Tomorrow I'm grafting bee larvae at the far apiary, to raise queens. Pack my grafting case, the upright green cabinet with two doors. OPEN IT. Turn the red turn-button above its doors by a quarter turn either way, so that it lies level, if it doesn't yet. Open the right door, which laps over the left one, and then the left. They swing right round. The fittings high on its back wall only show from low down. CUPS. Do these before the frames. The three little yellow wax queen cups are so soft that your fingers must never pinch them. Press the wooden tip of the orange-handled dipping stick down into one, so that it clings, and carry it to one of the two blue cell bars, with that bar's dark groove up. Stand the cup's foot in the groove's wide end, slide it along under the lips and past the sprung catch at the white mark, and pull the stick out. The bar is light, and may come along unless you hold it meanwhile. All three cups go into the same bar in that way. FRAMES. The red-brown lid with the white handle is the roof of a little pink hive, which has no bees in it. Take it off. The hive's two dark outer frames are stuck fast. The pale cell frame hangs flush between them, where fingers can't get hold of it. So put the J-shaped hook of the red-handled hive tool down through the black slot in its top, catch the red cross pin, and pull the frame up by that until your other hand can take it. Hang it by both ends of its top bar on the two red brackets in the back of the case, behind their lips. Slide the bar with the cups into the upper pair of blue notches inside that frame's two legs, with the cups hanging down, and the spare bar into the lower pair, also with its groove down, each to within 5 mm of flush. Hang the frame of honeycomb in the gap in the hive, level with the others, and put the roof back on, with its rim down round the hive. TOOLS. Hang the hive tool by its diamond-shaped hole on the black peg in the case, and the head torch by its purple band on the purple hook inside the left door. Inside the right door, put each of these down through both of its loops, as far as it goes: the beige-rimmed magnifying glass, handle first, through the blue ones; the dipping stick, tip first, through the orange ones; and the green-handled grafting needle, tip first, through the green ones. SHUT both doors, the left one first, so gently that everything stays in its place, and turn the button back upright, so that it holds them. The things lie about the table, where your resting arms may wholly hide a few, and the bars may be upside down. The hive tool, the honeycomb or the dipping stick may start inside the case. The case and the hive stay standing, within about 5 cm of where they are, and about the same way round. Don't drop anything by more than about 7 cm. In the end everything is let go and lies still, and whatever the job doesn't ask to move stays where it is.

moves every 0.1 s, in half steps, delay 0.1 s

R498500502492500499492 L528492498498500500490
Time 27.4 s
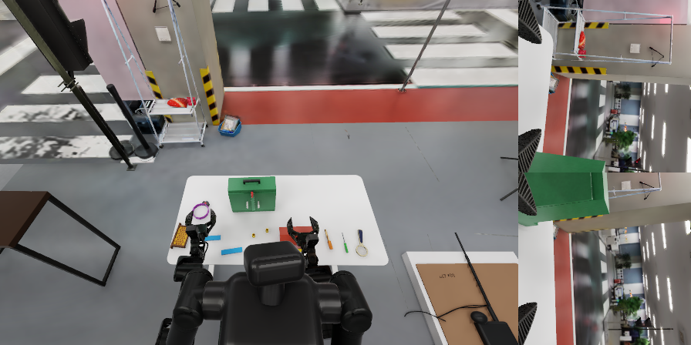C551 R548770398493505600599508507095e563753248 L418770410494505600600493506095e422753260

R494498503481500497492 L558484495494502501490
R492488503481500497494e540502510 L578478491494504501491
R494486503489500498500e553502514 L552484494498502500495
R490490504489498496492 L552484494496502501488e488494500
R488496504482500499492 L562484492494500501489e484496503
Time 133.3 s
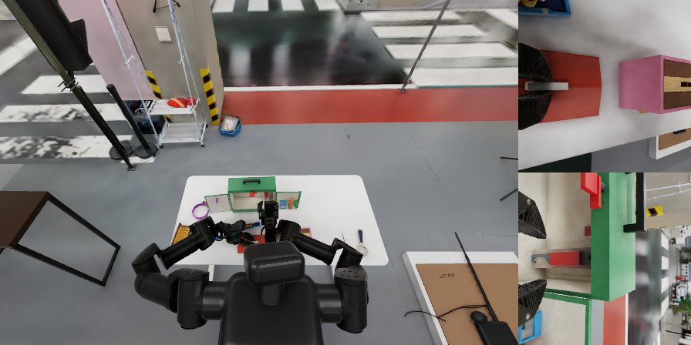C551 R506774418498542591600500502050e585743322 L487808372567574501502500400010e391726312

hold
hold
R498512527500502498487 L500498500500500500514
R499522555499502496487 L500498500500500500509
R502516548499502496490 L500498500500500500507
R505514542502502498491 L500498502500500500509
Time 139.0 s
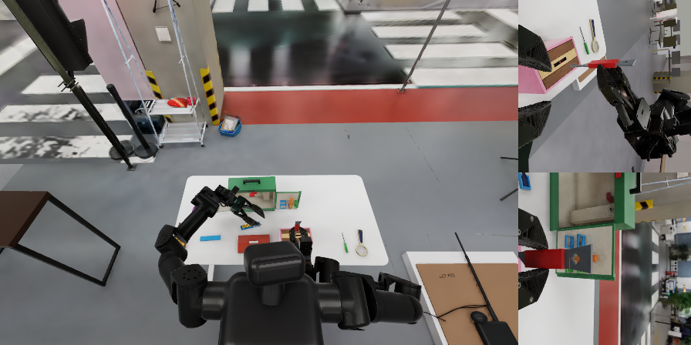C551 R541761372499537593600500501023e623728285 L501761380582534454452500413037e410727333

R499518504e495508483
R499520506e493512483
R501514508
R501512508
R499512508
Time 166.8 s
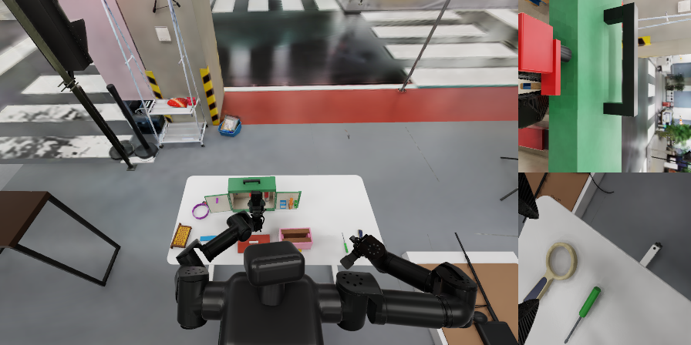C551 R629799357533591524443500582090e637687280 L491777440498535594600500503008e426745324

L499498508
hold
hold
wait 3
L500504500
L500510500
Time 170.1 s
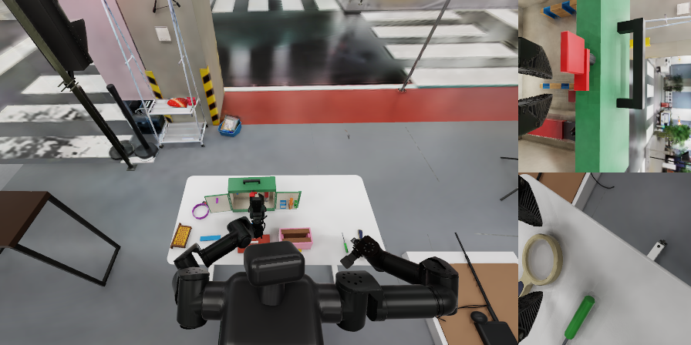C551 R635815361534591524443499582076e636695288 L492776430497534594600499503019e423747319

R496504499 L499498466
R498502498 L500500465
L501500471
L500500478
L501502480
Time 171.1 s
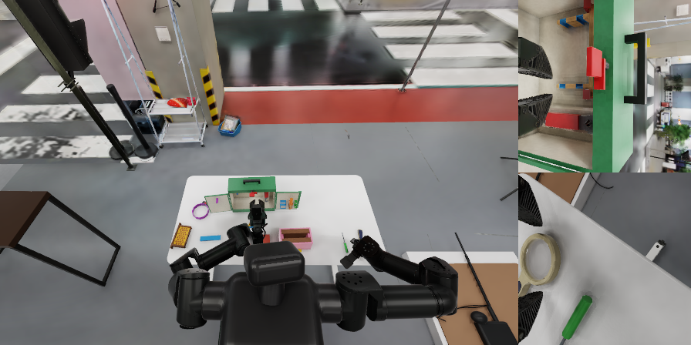C551 R635815361534591524443500582076e636696288 L492775420498534594600499503019e420748315

R500500500500500500460 L499504494e500506490
R500500500500500500460 L501502496
R500500500500500500460
R500500500500500500460
R500500500500500500460
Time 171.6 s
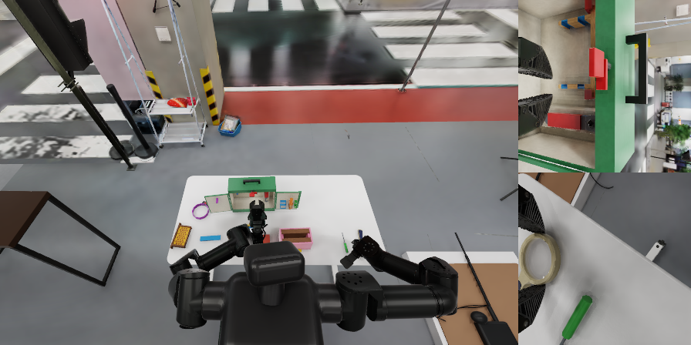C551 R635815361534591524443500582061e636695288 L492775419497534594600500503019e419748314

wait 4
R496470501500502502490 L487502494497506505500
R490440504499504504490 L474506488491510509500
R492432513503506504490 L468502491492508511500
R476442524506512513490 L466498489492510511500
R461452524504520522490 L461500486490514514500
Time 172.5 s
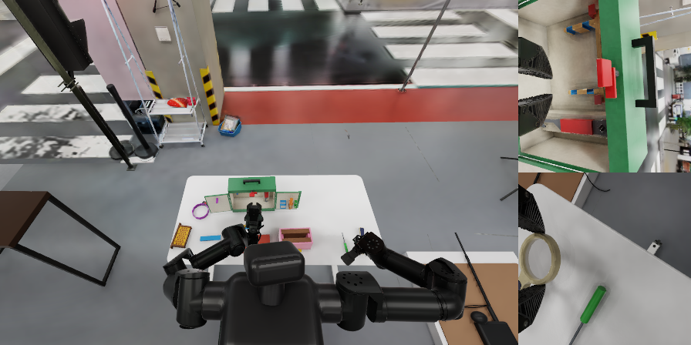C551 R633806361531593521447498585061e637691285 L488777416501540591600506496019e413745313

R455452536504526526490 L453500485489514518500
R453454538506528525490 L453500485488514516500
R453456536506526525490 L455498485488514516500
R449458535506526525490 L451500486489514518500
R451458534506526525490 L455498487490514516500
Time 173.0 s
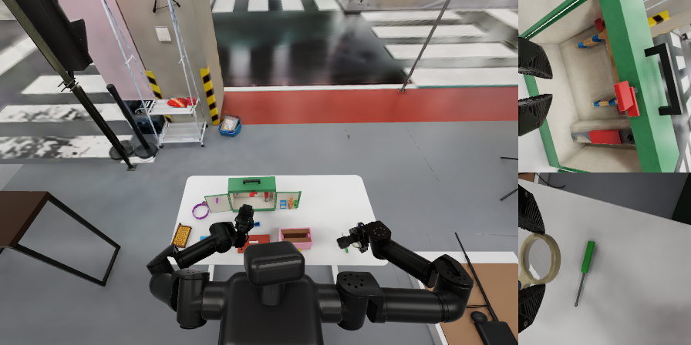C551 R621796367513597518471486595061e637689285 L478779411507552585597518481019e401736313

R447458535504526528490 L453500487490514516500
R449458537504528528490 L455502485488514516505
R450456539506526525490 L453500485488514516505
R451458534506526525490 L453498487488514516505
R449458535506526527490 L453500487489512518500e477468498
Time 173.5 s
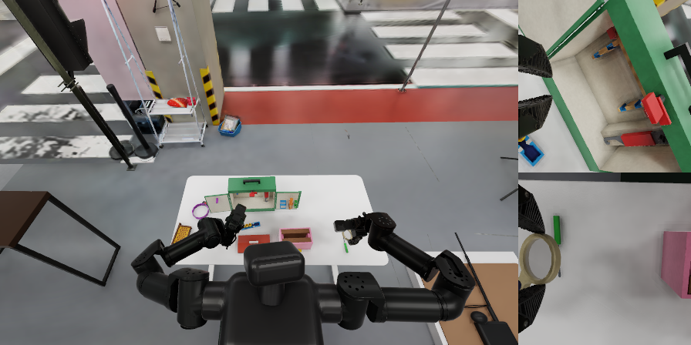C551 R608787374494598520500480598061e637689287 L467781405510563577590528465023e392726313

R451458534504526528490 L455500487489514518500e481470497
R451456534504526526490 L457500485488514516500
R451456534506528525490 L453498487488512516500
R449458533506526525490 L455500485488514516500
R451458532504526526490 L455500487488514516500
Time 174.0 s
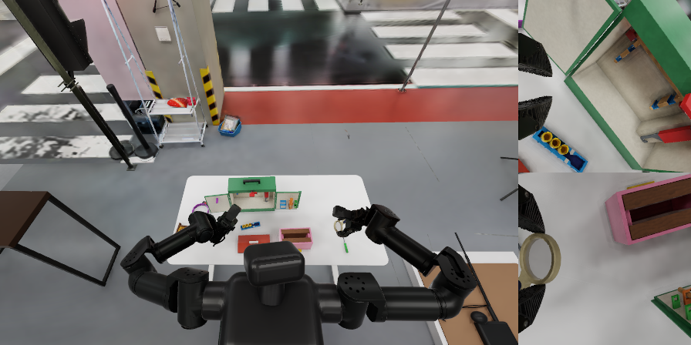C551 R595778381475593527530481593061e636688289 L457783400510574567579535450025e387718313

R451456532504526528490 L453502485488514516500
R451456534506526527490 L455502487488514516500
R455458534504528526490 L453502485488514516500
R452460532504526526490 L455502485488514516500
R452458532504526526490 L453502485489514518500
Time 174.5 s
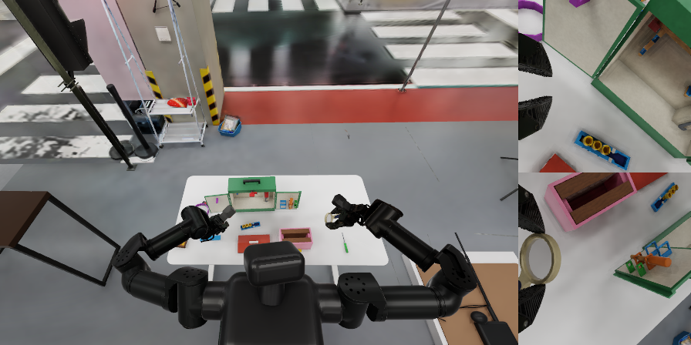C551 R582768388461584537556490582061e636687291 L446785395507583556566538436025e384711313

R451458524504526526490 L457502485488514516500
R451458520504526526490 L457502485488514516500
R452458514504526528490 L455504483488514516505
R454460514504528528490 L457504483488514516505
R454462514502526526490 L457504483489514518505
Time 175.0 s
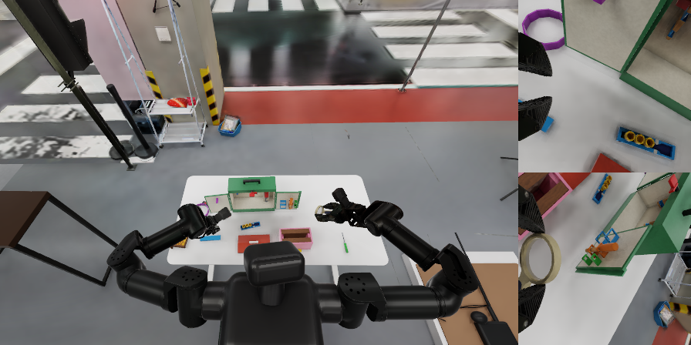C551 R569758394453572551576504565061e636687290 L435787390502589545551538423027e382705313

R451464512502526526490 L457504483488514516500
R452462516504526526490 L458506480486514516500
R449466512502526526490 L454506481486514516500
R450466516502526528490 L458504480486516516500
R446466517502524528490 L454504481488514516500
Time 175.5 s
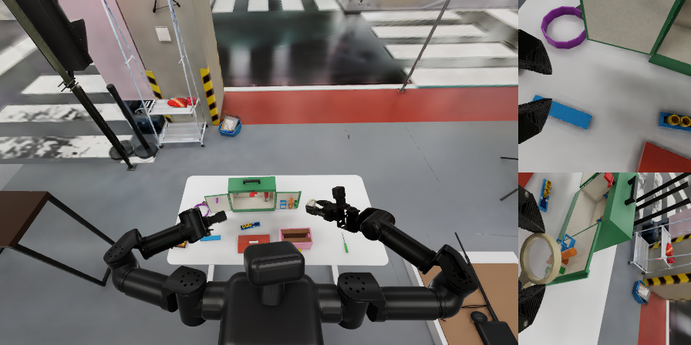C551 R557748399452558566587523544061e636688290 L424788385494594534535534413031e380700312

R446468519502524528490 L456506481488514516500
R444466519502524528490 L456508479486514516500
R445468521502526528490 L458508478486516516500
R443466523502526528490 L454506479486514516500
R443468523502524528490 L452508479486514516500
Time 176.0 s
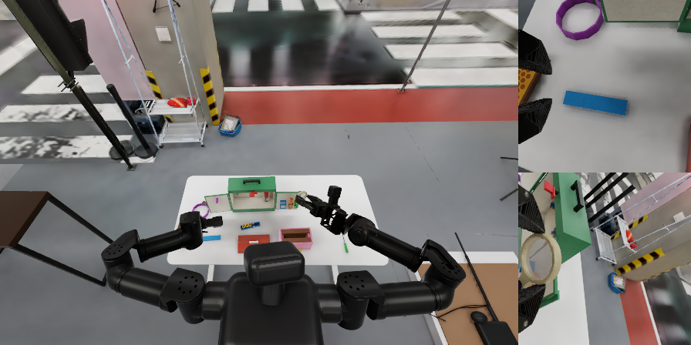C551 R545739406458544579587544522061e634693297 L414790379484596524518527405031e379696310

R444466527502524528490e474566551 L452508481486514516500
R444468529502524528490e464576554 L452508479486512516500
R447464533502524528490 L452506481486512516500
R453478534502522526490 L450506482486514516505
R457488535504520524490 L450508482488514516505
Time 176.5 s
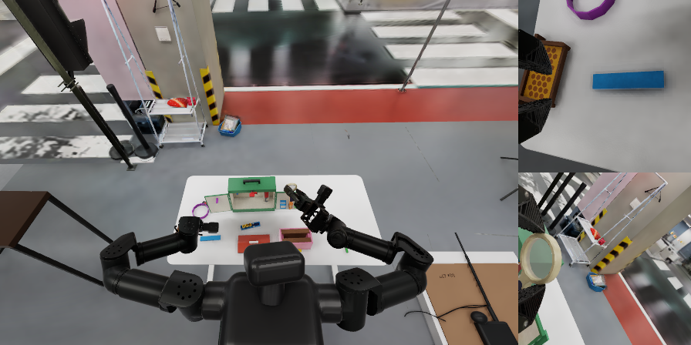C551 R532731414468533589577564504061e626709310 L403792374473595515501516401031e378695308

R474526525502514514490 L454508481488512516505
R486548514501506506490 L463506486490508514500
R496554511 L472502490493506509500
R495534507 L481500495497504507500
R498526502 L481502495497504507500
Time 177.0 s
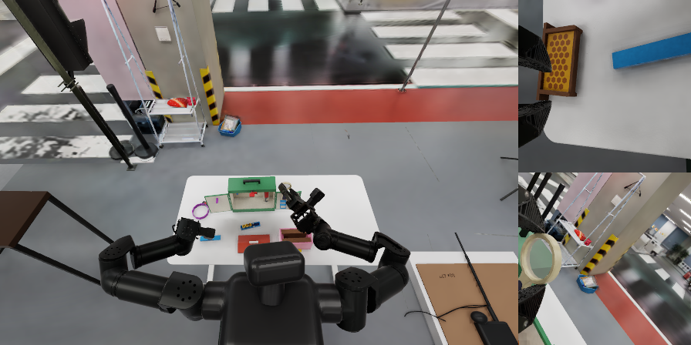C551 R528738419473530592571570498061e618720316 L394793370464593510491507401036e377695306

R498522500 L481502495495506505500
R498522500 L481502495495504505500
R498516500e495516493 L484500499499502504500
R498514500e494516491 L488500498499502504500
R498512500 L488500498497502505500
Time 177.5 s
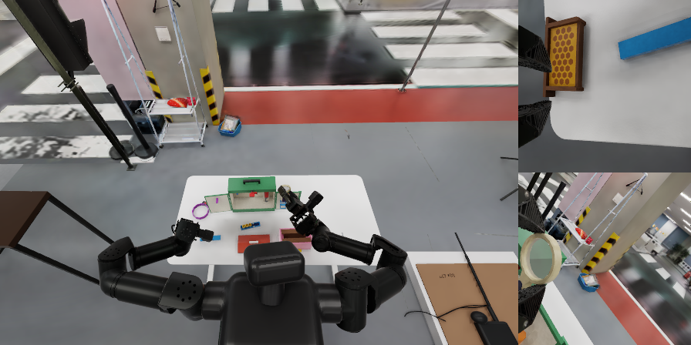C551 R528743419473530592571570498061e617722315 L391794368461592508487503401036e377694305

R498510502 L488500498497502505500
R500510502 L488500500499504504500
R500506500 L492500501
L494500501
L496498503
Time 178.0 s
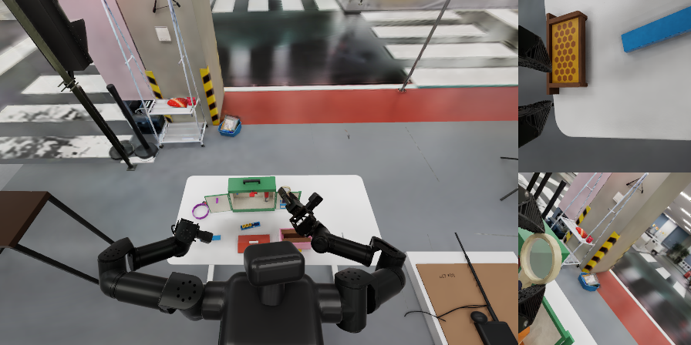C551 R528746420473530592571570498061e616724314 L389794368459591507484500401036e376695304

L496498503
L496498503
L496498503
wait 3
R498504502
R498508502500502502490
R501512504
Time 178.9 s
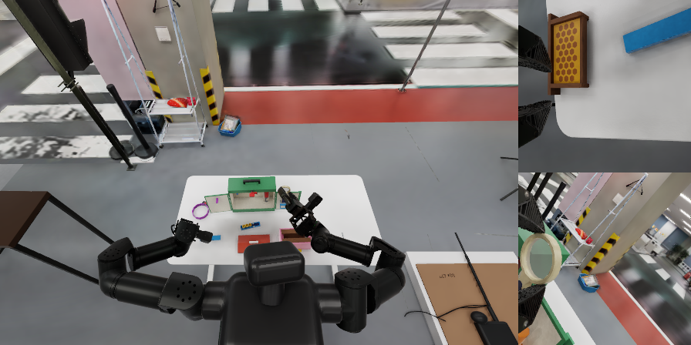C551 R527746420473529592571571499061e616724314 L389794368458591507485501401036e376694304

R501514504500502498490
R502514502
R500518500
R500520500
R500516500
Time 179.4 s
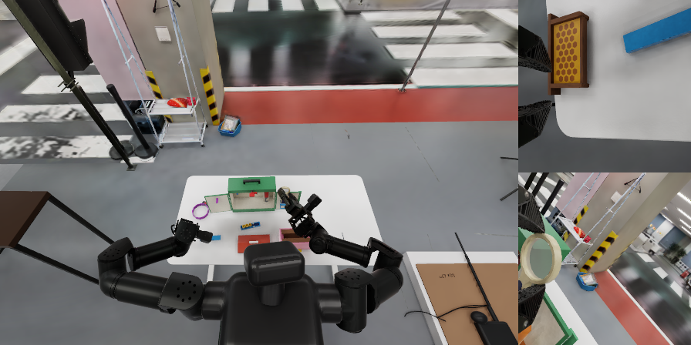C551 R527749420474529592571570498061e615726314 L389794368458591507485501401036e376694304

R502516500
R502520500
R502522498
R500516500
R500516500
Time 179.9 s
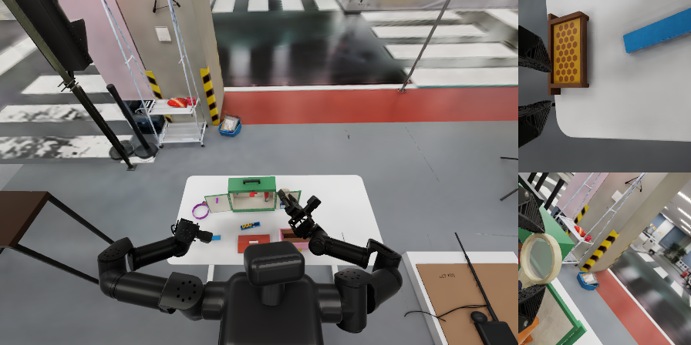C551 R528753420474529592571570498061e614727314 L389794368458591507485501401036e376694304

R500518500
R500518498
R500516498
R502516500
R502518500
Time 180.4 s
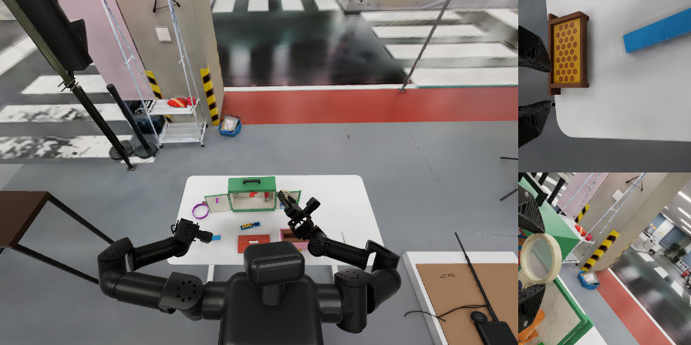C551 R527756420474529592571570498061e613729313 L389794368458591507485501401036e376694304

R500518500
R500518500
R500516500
R502518500
R500518498
